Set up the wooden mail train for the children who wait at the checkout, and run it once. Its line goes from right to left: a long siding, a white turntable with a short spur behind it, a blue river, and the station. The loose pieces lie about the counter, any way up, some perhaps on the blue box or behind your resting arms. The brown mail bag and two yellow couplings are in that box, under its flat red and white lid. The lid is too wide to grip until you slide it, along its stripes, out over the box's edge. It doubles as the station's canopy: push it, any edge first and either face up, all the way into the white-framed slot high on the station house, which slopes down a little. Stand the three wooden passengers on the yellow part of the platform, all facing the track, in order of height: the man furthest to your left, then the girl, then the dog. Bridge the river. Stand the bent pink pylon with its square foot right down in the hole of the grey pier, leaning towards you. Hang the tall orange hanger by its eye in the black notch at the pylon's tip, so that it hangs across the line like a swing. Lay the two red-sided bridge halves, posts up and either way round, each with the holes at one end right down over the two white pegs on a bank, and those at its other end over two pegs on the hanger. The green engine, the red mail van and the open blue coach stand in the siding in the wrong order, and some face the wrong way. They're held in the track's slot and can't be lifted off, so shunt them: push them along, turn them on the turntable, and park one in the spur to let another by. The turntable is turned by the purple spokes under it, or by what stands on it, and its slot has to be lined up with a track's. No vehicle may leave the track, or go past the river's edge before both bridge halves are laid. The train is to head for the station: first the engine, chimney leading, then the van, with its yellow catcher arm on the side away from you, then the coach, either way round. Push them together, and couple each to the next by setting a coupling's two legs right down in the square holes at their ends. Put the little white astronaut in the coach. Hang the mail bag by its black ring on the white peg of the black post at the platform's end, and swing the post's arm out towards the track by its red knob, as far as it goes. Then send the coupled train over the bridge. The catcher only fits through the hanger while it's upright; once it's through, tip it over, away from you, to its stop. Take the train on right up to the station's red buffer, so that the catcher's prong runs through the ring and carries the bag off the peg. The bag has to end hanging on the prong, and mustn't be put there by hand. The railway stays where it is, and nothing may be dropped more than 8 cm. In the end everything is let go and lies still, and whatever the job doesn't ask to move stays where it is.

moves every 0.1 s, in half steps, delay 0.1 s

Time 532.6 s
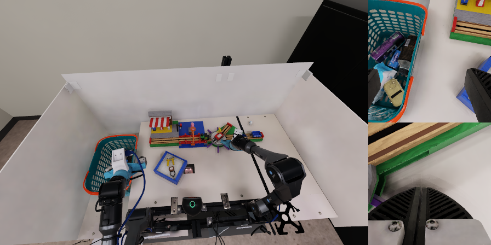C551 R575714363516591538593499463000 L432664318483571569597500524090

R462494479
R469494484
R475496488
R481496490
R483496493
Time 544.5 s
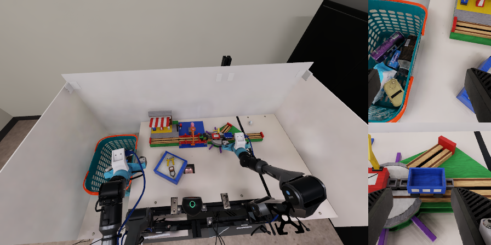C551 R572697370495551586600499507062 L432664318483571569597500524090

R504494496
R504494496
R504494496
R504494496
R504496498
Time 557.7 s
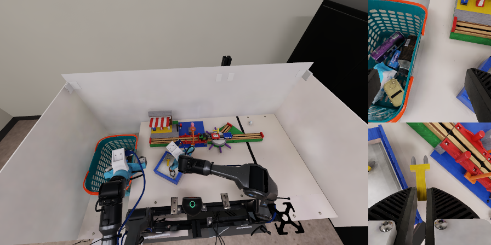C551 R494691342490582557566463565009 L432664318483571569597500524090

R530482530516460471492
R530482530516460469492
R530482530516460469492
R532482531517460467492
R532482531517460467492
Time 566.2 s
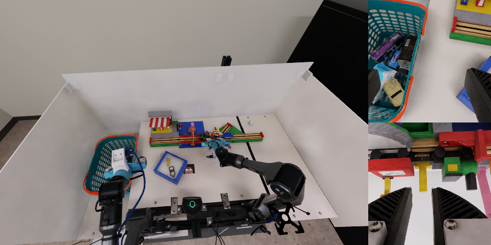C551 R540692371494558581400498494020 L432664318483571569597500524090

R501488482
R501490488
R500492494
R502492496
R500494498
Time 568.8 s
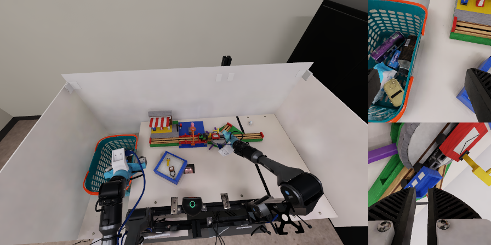C551 R570695371505574567437451559009 L432664318483571569597500524090

R537494519495532540500
R536492521495532538500
R538490523497530538500
R534492523497528536500
R532494521497526532500
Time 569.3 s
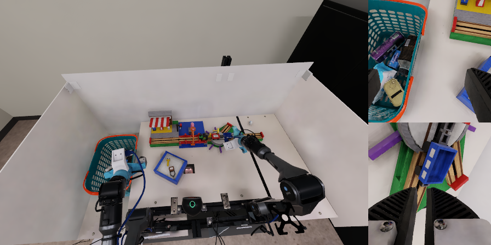C551 R578695372502579561463444574009 L432664318483571569597500524090

R526494520498522526500
R517496517499514516500
R515498515499512512491
R517500513499512512491
R519500514499514514500
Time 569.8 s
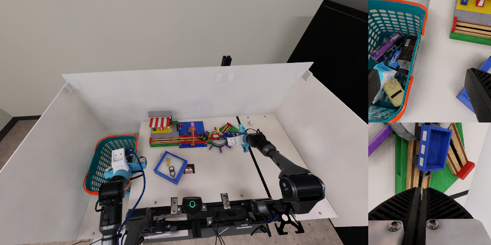C551 R583695373498581559482442580000 L432664318483571569597500524090

R521498516499514514500
R519498516499514514500
R517498515499512510500
R511498513500508506500
R507498513
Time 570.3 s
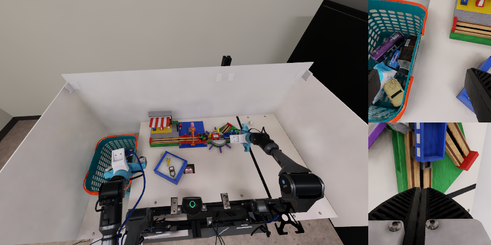C551 R586696373497582557493443582000 L432664318483571569597500524090

R505496512
R505496512
R505496512
R505498510
R504498506
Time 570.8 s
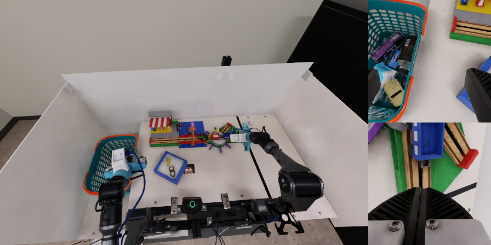C551 R586696374497582557494443582000 L432664318483571569597500524090

R502498504
R500496504
R500498504
R500498504
hold
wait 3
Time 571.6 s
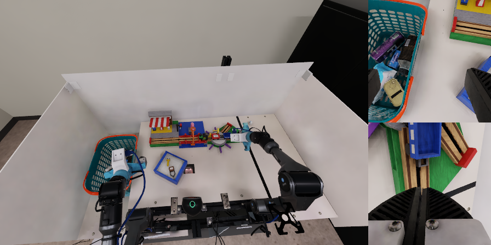C551 R586695375497582557495443582000 L432664318483571569597500524090

R497522516
R493544534
R495546536
R496536530
R496524524
R494522522
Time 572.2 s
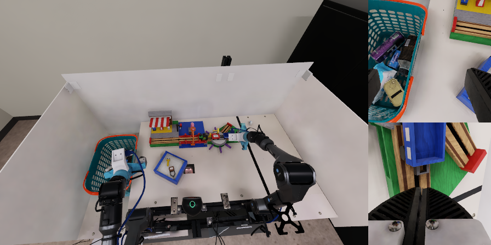C551 R587704381497582557495443582000 L432664318483571569597500524090

R495514514
R496506506
R496500502
R496498502
R486498499502496500500
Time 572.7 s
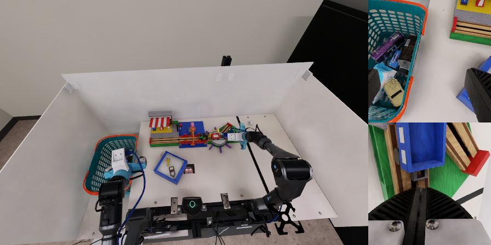C551 R587706382497582557496443582000 L432664318483571569597500524090

R476498498
R458500497
R450502494
R460502493
R466502493
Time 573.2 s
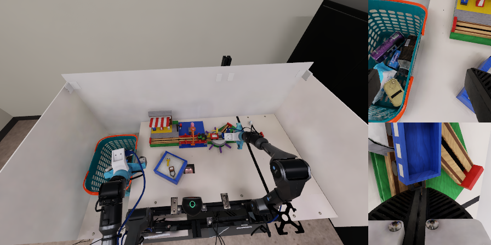C551 R579705383496581558495442581000 L432664318483571569597500524090

R470502494
R470502494
R478504494
R482504495
R484504495
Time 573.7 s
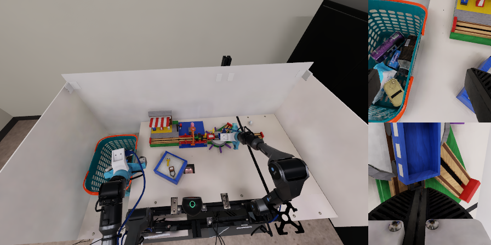C551 R574705382496581559496441581000 L432664318483571569597500524090

R485504493
R485504493
R485504493
R489504493
R492504493
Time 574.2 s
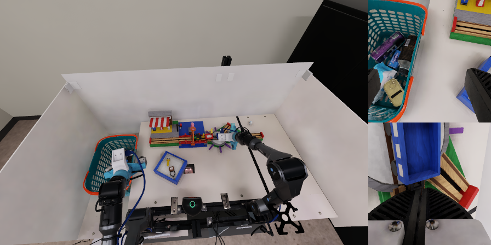C551 R571705382496581559496441581000 L432664318483571569597500524090

R496504494
R500504494
R500504494
R500504494
R500504494
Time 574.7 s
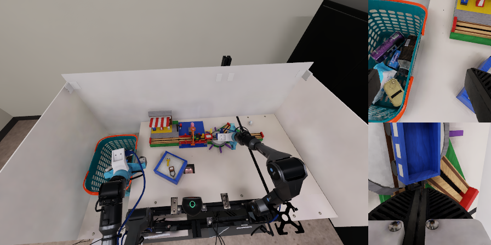C551 R571705382497581559495441581000 L432664318483571569597500524090

R500502496
hold
hold
hold
hold
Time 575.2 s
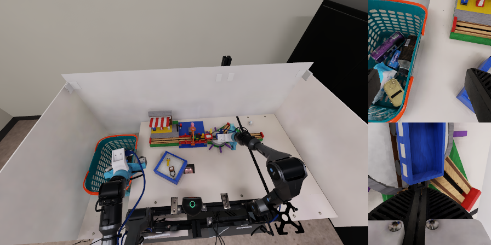C551 R571705381497582558494442581000 L432664318483571569597500524090

L522520506496504500500
L545538510492508499500
L555552510488508499500
L556558508486506499494
L556562506484506501494
L554558506486506501500
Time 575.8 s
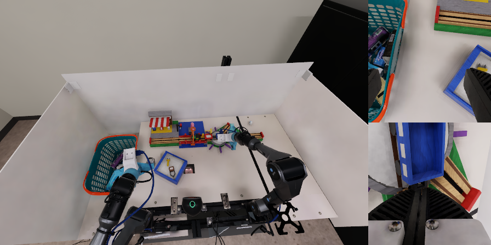C551 R571705381497582558494442581000 L444672321491575566599499515085

L554558506486506501500
L556558508486508501500
L555556510488508501500
L559554513488510499494
L561554513490510499494
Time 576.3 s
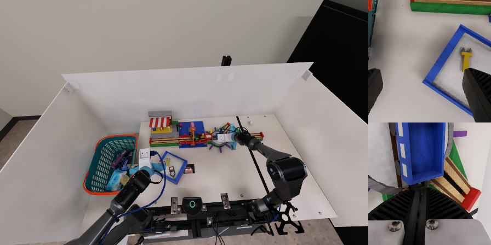C551 R571705381497582558494442581000 L457683323495581558600500509082

L557550513490512499500
L540536507494508500500
L534532507494506502500
L530528504494506500500
L528528504494506502500
